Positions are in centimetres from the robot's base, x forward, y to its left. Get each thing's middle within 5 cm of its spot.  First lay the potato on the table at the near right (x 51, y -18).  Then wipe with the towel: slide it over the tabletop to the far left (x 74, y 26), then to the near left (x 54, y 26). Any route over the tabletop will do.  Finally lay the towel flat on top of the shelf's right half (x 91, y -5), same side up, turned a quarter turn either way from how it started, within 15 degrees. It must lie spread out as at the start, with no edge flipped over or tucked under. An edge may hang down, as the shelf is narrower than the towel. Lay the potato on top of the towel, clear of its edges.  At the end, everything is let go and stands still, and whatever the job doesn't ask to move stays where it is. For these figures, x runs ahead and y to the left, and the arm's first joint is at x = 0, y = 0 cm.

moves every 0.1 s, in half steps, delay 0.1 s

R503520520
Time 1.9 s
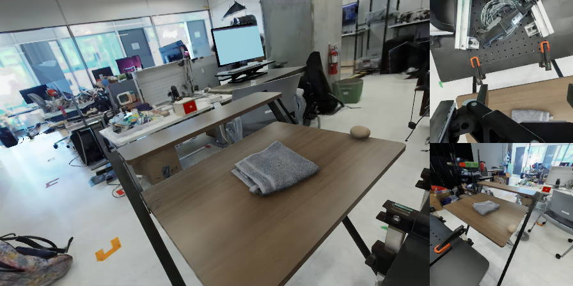C523 R582470311505599489410500456088e649403221

R508540540
R511558560503500501500
R518570574
R520572580
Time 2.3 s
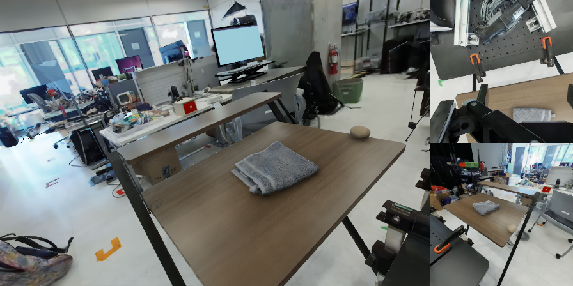C523 R582475315504599490410499457088e648401223

R520572580
R520570580502498499500
R520570580
R520570578
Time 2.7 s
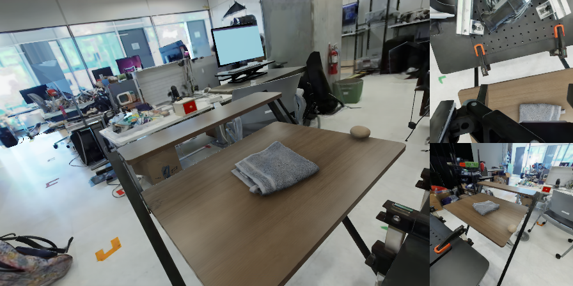C523 R584485325503599490409499458088e644397230

R520570578504496499500
R520570578
R520570580
R520570580
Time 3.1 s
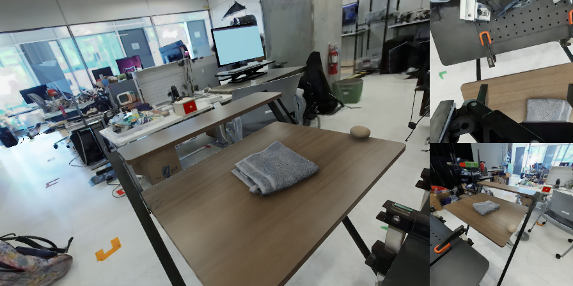C523 R586495335503600492409499458088e639394238

R521570582502498499500
R522570584
R520568586
R520566586503496497500
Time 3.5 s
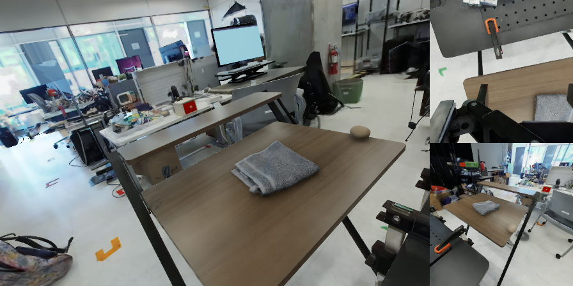C523 R588506344502600493409498458088e633392248

R519566589
R519568589
R519570589503498497500
R520570591
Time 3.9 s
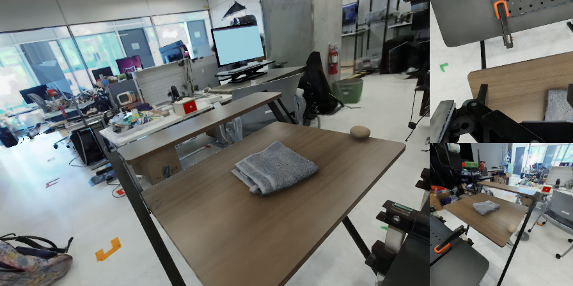C523 R591516354502600494409499458088e627391260

R517570589
R517570589502498499500
R514572591
R513572589501498504500
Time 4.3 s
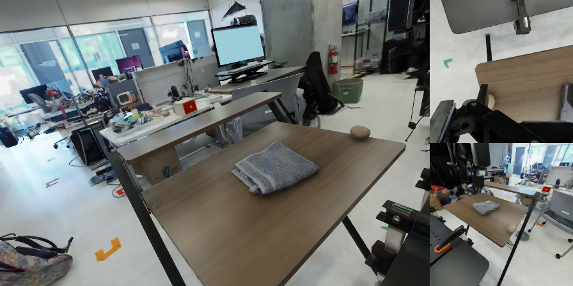C523 R594527365503600496409501458088e621394274

R513572589
R513572589
R514574591503498501500
R512574591
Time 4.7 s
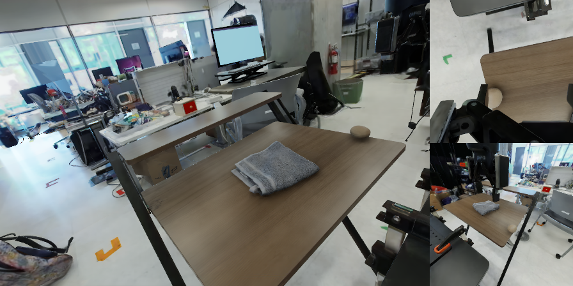C523 R595535374502600496409500458088e616397285

R511574590
R511574590503498503500
R511574590
R506556570
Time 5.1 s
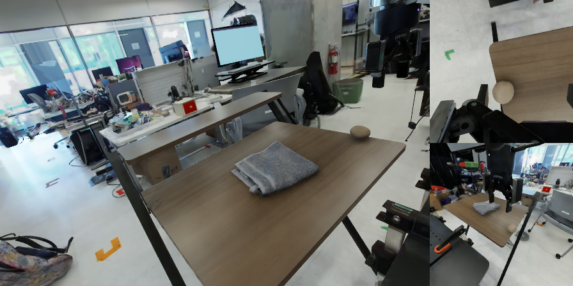C523 R598545384502600497409501458088e611404297

R502552565
R499546562
R498542560
R499532549
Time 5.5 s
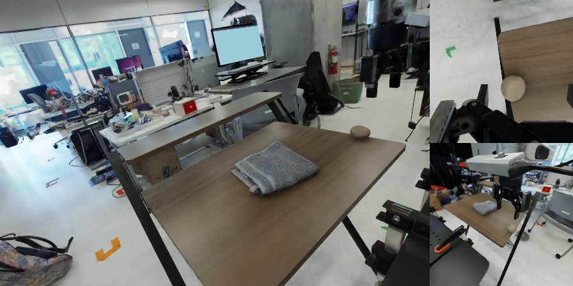C523 R599553391502600498409501458088e609410305

R499530545503498503500
R498526541
R496524537504498505500
R496522536
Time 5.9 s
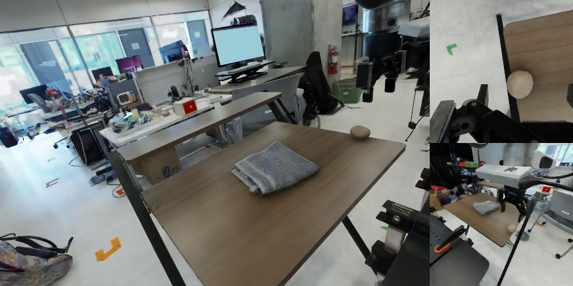C523 R600557396503600498409502458088e608414309

R497520533
R497518533
R497518533
R497518533
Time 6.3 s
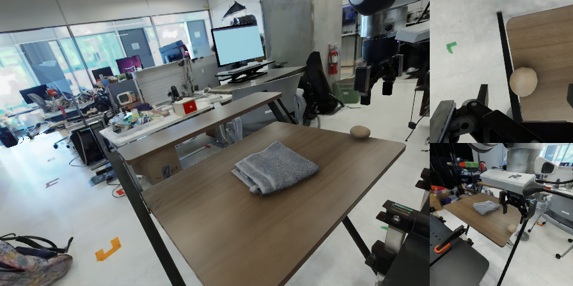C523 R601559398502600499409501458088e608416312

R497514527
R495510523
R494506519
R493504517
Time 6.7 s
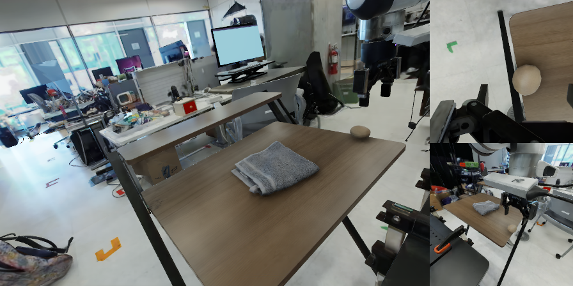C523 R601561400502600499409501458088e608417313

R493504515
R495504515
R497504514
R499504509
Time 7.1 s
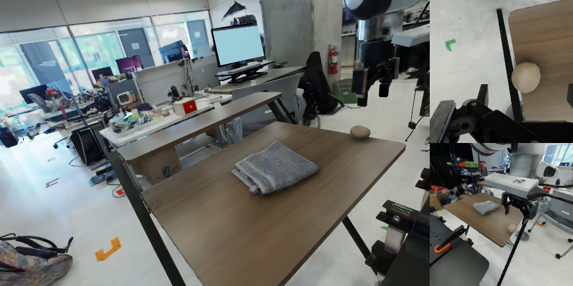C523 R600561401501600499409500458088e608418314

R500502506
hold
hold
hold
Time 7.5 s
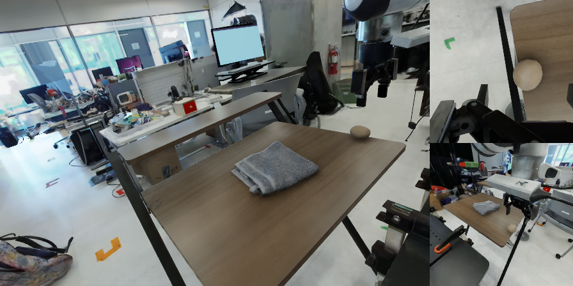C523 R600561402500600499410500457088e609419314

hold
hold
R487522500500506500486
R476546504500512500486
R470568506500516500488
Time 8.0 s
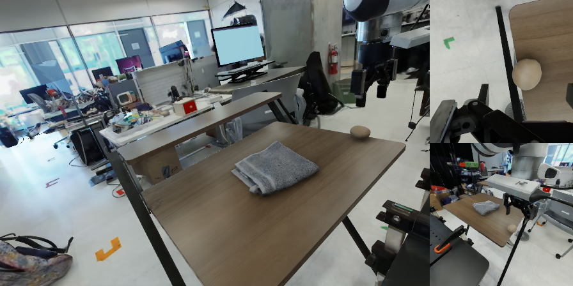C523 R599562402500600499409500458082e608420315

R471580508501518497500
R477564508501514497500
R486558507501510497500
R490548508501508497500
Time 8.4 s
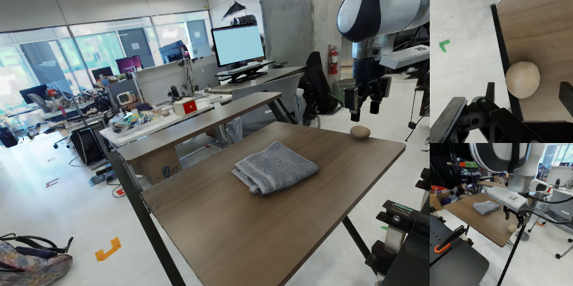C523 R596572402499600499407499463074e606425319

R495540508501506497500
R496536508501506497500
R496530506
R496526506
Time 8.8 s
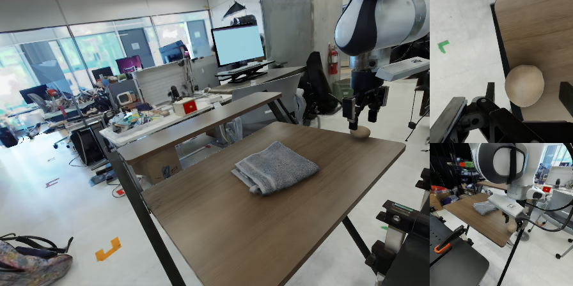C523 R596578403500600500407500464074e605430322

R497522503
R497520503
R497520503
R497520503
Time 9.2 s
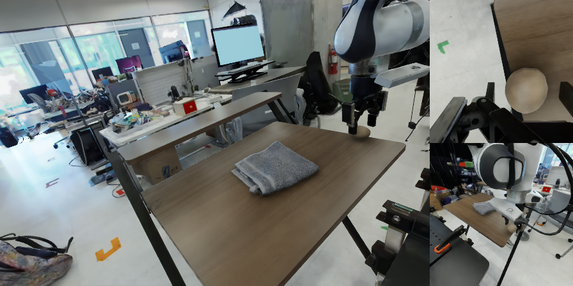C523 R595582403500600500407500464074e604432323

R497514503
R497508503
R497504503
R499500503
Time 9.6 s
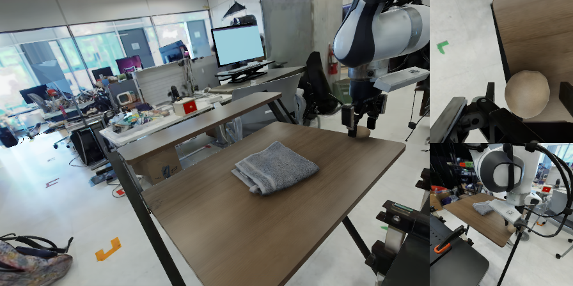C523 R595584403500600500407500464074e604434324

hold
hold
hold
hold
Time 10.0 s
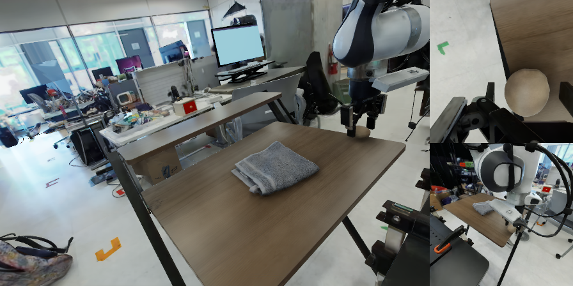C523 R595584403500600500406500466074e604434324

hold
R500500500499498498460
R500500500499498498460
R500500500499498498460
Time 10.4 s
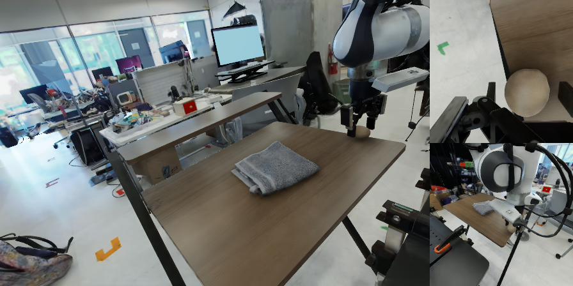C523 R595584403500600500406500466068e604434324

R500500500499498498460
R500500500499498498460
R502500499499500498460
R502500499498500501460
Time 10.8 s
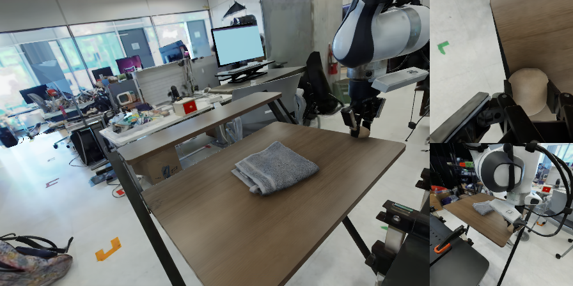C523 R595584403500600500406500465040e604434324

R502500499498500501460
R502500499498500501460
hold
hold
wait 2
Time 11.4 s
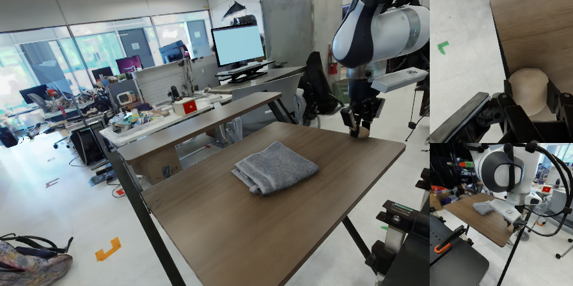C523 R595584403500600500406500465040e604434324

R501472496
R500444494500502500490
R498416490
R498394484500504500490
